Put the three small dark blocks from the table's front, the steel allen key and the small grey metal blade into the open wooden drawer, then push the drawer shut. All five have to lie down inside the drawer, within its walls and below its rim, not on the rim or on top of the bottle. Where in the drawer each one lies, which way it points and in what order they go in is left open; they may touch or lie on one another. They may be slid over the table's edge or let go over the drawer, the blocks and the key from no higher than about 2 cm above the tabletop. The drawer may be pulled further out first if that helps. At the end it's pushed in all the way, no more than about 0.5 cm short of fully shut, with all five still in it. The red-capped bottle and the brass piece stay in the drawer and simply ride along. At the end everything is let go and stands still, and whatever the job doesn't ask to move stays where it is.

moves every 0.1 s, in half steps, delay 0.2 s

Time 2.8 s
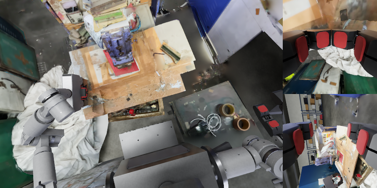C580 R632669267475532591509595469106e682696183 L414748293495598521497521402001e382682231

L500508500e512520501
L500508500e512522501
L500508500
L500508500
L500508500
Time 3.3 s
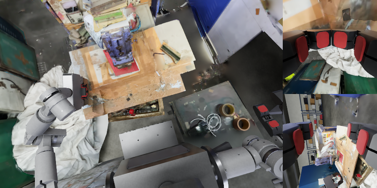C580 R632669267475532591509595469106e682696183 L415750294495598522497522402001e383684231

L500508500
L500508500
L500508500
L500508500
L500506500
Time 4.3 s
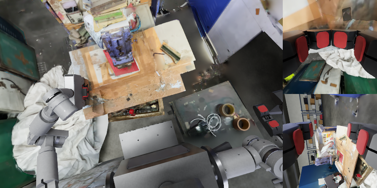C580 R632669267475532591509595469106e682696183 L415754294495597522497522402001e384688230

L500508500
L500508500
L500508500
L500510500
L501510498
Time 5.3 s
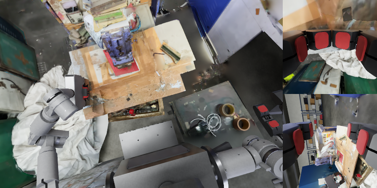C580 R632669267475532591509595469106e682696183 L415755295495597522497522402000e384689230

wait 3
L508498500502502501500
L518498501
L525500500
L525500498
L529500499
L533500499
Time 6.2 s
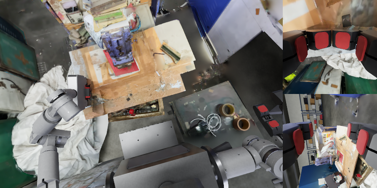C580 R632669267475532591509595469106e682696183 L419755295495597522496522403000e387689231

L540500498
L540500498
L541500501
L541500501
L544498499
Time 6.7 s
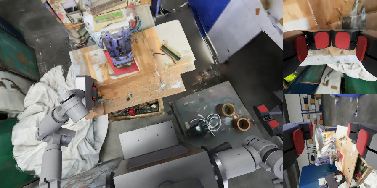C580 R632669267475532591509595469106e682696183 L430755294496597523496522403000e393689235

L544498499
L544500499
L542500499
L542500499e539508508
L542500499e541508509
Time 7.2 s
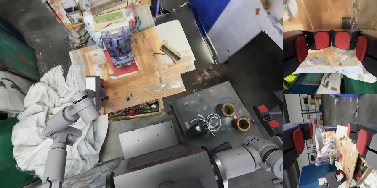C580 R632669267475532591509595469106e682696183 L441755294496597522496522403000e402689238

L544500497
L544500499
L542500499
L542498499
L544498499
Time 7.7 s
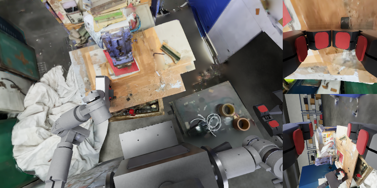C580 R632669267475532591509595469106e682696183 L452755293495597522496522403000e411689240

L544500499
L544500499
L544500499
L537500500
L531500500
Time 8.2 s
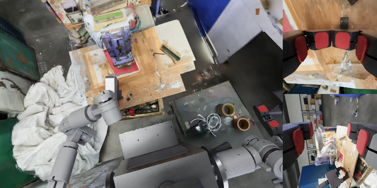C580 R632669267475532591509595469106e682696183 L463755293495597522496522402000e420687242

L529498501
L527498501
L527500499
L529500499
L525500500
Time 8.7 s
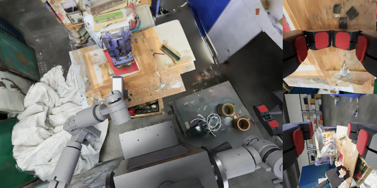C580 R632669267475532591509595469106e682696183 L470755293495597522496522402000e426685243

L523500500
L513500499
L504500499
hold
hold
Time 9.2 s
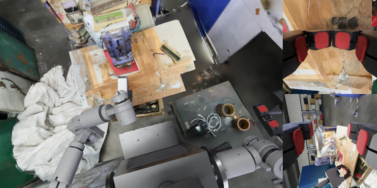C580 R632669267475532591509595469106e682696183 L475755293495597522496522403000e430684243

L499500496
L498500491
L512500495500506500500
L523500500500514500500
L527500499500520500500
L532500498500522500500
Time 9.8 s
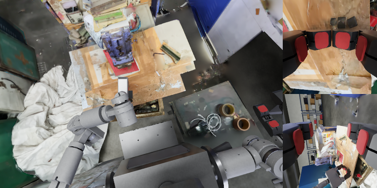C580 R632669267475532591509595469106e682696183 L477755292496597523492522403000e430685243

L533500499500524500500
L536500497500526500500
L537500493500526500500
L539500492500526500500
L537500491500526500500
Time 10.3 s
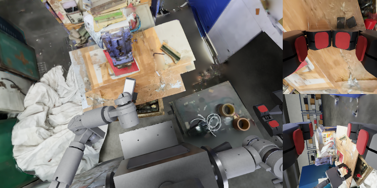C580 R632669267475532591509595469106e682696183 L486755291501597523470522407000e431683243

L538500489500528500500
L537500487500528500500
L535500485500526500500e513508497
L536500483500526500500e511506497
L534500480500526500500
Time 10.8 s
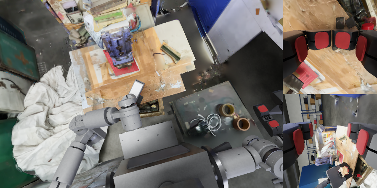C580 R632669267475532591509595469106e682696183 L494755289506597522450522416000e433682243

L532500480500524500500
L530502479500524500500
L524500481500514500500
L519500482
L511500490
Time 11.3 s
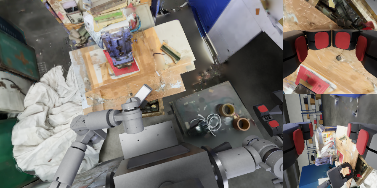C580 R632669267475532591509595469106e682696183 L503755283511597521432522430000e434682243

hold
hold
hold
R491486504500494506500 L498484499
R481472507499488512500 L498470499
R463446513496476524500 L478470498498490499500
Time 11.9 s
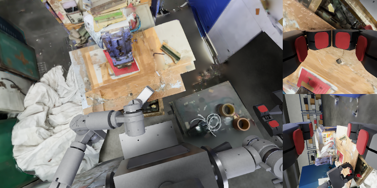C580 R631668267473532591508595469106e684695185 L505754282511597521432522430000e434679243

R447424519495466534500 L457474497494480500500
R439414525489460541500 L423478494489466501500
R436410531482458543500 L397482491487454501500e473514499
R432414538475460541500 L380482491487446503500e467514499
R429420541469460539500e533450680 L378480490485444502500
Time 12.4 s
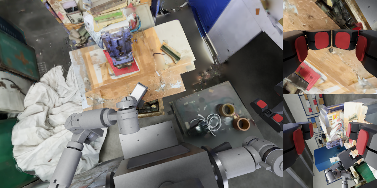C580 R617649273438524575489591461106e690689203 L490746281507598516451517415000e429675244

R423432548462462535500 L378482490485444502540
R415440554458462532500 L378480490485442502540
R407454560454468525500 L376480490485444502540e424470496
R398466564449472520500e434456662 L376480490485446500540e415464494
R391482566449478513500 L380484483488458499540
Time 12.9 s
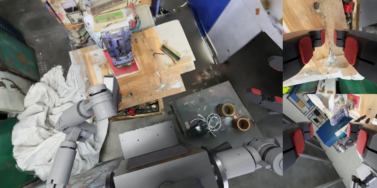C580 R596631286411521541481565426106e690677246 L458741279499600504501504400052e416675243

R384496562450478507500 L378490476491470502530
R382508553451482504500 L381494464496484501516
R381522551451486499500e449474559 L381498456
R381534543456490494500e457472546 L380502452e387502449
R382538539459492491500 L380502452e382490438
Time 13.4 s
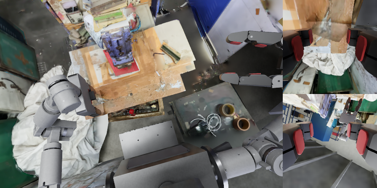C580 R566632302405528513494523403106e672668275 L426738272499600497526497403106e394673237

R384550531462494488460 L390502454
R386558525464496486460e444474539 L406502463
R390566518467498485460e450474532 L431502471
R391568512467498483460 L453500481e453478460
R397576508470500482480 L480500490e464472472
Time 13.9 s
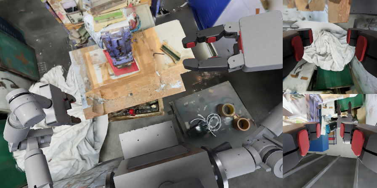C580 R536646309408540497498488401024e657662287 L399739261498600496526497404106e372673225

R398580502472502480476
R400588494477502479500e439474521
R405592491479502478500e437472518
R412594487480504476500
R416600482482504474500 Le491486494
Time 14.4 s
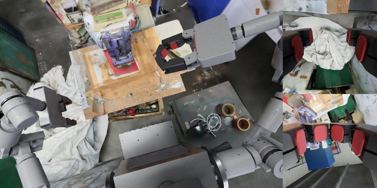C580 R512665310416552487493466406001e641657293 L397739260499600496526497403106e367671221

R422602481484504475500 Le491486494
R427606480486506476500
R432608476488508474500
R437612473491508473500
R444614470495508472500e397520491
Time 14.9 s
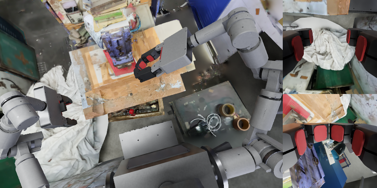C580 R489694304430569482478455414001e616654296 L397739260499600497525497403106e367669220

R448618470496508470500e390528485
R456618470499508471500
R461612469503508474500
R470604473505508474500
R473602476507508475500e409530461
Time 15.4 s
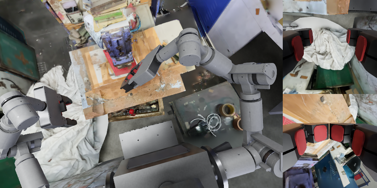C580 R477722298447583484461460417001e594657292 L397739260499600496525497403106e366669220

R477596477508508477500e412538456
R482592481508508477500
R490568485506504487500
R496546493503502497500
R500524500e491524494
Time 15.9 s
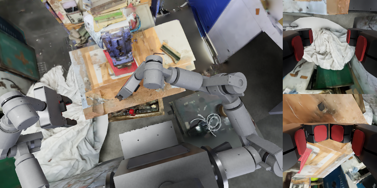C580 R471749291466594493449475418001e573664283 L397739260499600496525497403106e366669220

R499506502e490514491
hold
hold
hold
hold
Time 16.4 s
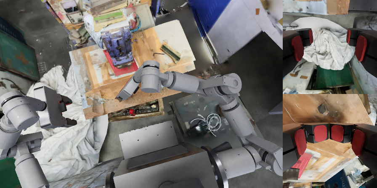C580 R471752292466594494447475419001e572668282 L397739260499600496525497403106e366669220

R501502502500504500500
R501502502498508499500
R499502502500510500500
R499502504500510500500
R501508502e495512497
R500512500
R500510500
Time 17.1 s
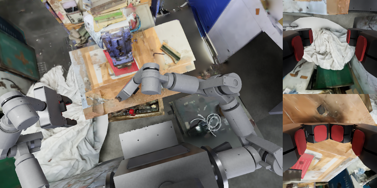C580 R470752292465594496442475422001e572668282 L397739260499600496525497403106e366669220

R500500500
R500500500
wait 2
R505500489
R510500478500504500500
R513504474
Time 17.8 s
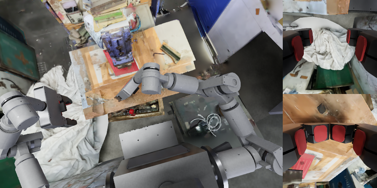C580 R471753292465594496442475422001e573670283 L397739260499600496525497403106e366669220

R513506474500506500500
R526516464498510499500e534504521
R521508468498506499500
R524504480499510498500
R532508471499512498500e524500512
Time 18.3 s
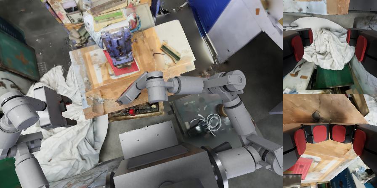C580 R473753286464593498439475425000e578669286 L397739260499600496525497403106e366669220

R521504483500510500500
R518504486498510499500
R521502483498512499500
R534510472497514497500e520500510
R524504480498510499500
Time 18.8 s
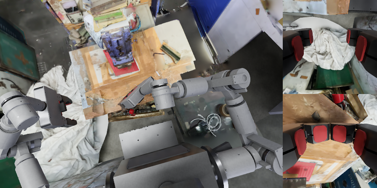C580 R478753281464593500434475429000e582669288 L397739260499600496525497403106e366669220

R548516469497520497500e529500514
R528512479501510498500
R540520482499522498500e527498514
R518506486500510500500
R500500500500500500500
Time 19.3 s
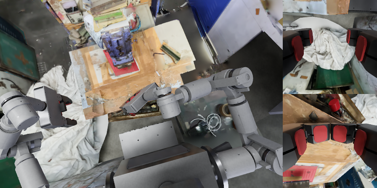C580 R480753277464593502432476431000e584669289 L397739260499600496525497403106e366669220

R500500500500500500500
R506512510497504497500
R496500507
R502490501
R497490505
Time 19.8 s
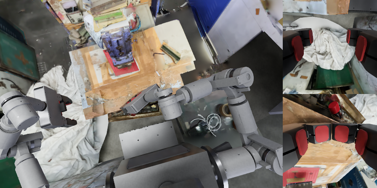C580 R482754276465594502429475435000e584668289 L397739260499600496525497403106e366669220

R497494505
hold
hold
hold
R500484500
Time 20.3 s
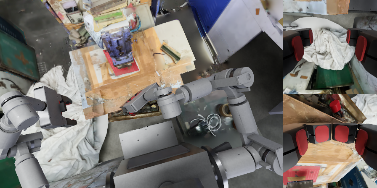C580 R482753277465594502428475435000e584667289 L397739260499600496525497403106e366669220

R502468501
R505458505505488497500
R508454510512476495500
R511458513516468494540
R514464516516464494540
R511474511512472495540
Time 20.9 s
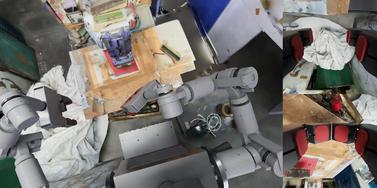C580 R484743279468595504439483423003e582660288 L397739260499600496525497403106e366669220

R506482508509480496540
R503492503504490499540
R502498501500498500533
R500500500500500500521
R500500500500500500507
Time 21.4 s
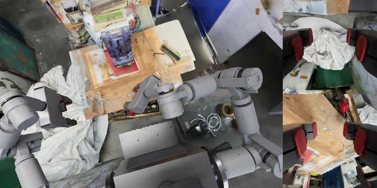C580 R486739281470595506452490413099e582655287 L397739260499600496525497403106e366669220

hold
hold
R511498513503500497500
R524498527506498491500
R548494552510492484500
R569492574516488479500
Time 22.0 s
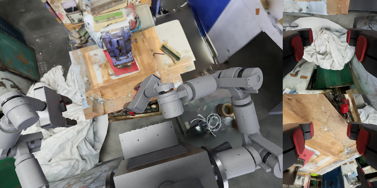C580 R488738284472596507452493413106e582654287 L397739260499600496525497403106e366669220

R581492586519488474500e489494493
R585492591520488472500e484502491
R589492594522486471500
R585492593522486471500
R578492587519488474500e494512498
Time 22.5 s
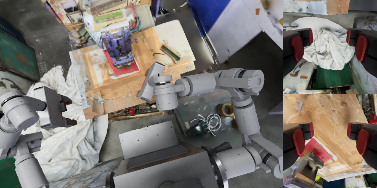C580 R508736306493597522464518408106e580652286 L397739260499600496525497403106e366669220

R572494579519488476500e495526503
R555498556513492483500
R534498536507496489500
R516498517503498495500
R505498505e494516498
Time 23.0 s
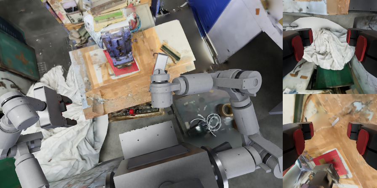C580 R524735324508593536478537410106e579653286 L397739260499600496525497403106e366669220

Re494516498
hold
hold
hold
hold
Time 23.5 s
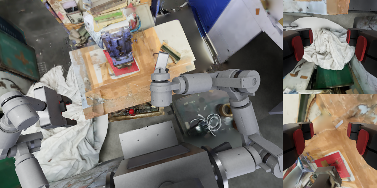C580 R526734325509593537478538410106e579655286 L397739260499600496525497403106e366669220

hold
R511502513500510500500
R521504528500520500500
R540506550500534500500
R554508568500548500500e467522483
R546508560500544500500e457526476
R541510546501536498500
R519516522501518498500
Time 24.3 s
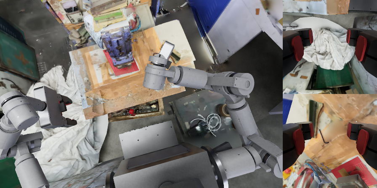C580 R535735337519593533453538420106e575656284 L397739260499600496525497403106e366669220

R503522503
R494518492
R491510487e488526493
R489508487498500501500e486526490
R490510483497500503500
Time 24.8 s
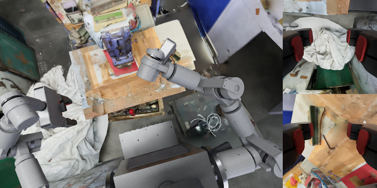C580 R537739340523592531444538426106e570661280 L397739260499600496525497403106e366669220

R488506484497498503500
R487504486498494501500e495510497
R485502486500494500500
R485502486500494500500
R478498475502488499500
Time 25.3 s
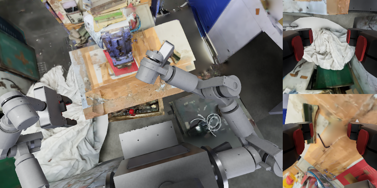C580 R534741336520593529446536424106e568664279 L397739260499600496525497403106e366669220

R470498465503486497500
R462500457500482500500
R458502447498480501500
R461502444500478500500
R462498442504478499500
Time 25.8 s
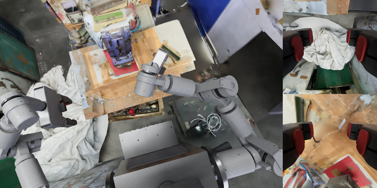C580 R525741326516593532458536417106e566666278 L397739260499600496525497403106e366669220

R465500439502480499500e498490499
R467500439501480498500e503478503
R469500438500478500500
R473500439500480500500
R475504438494480500500
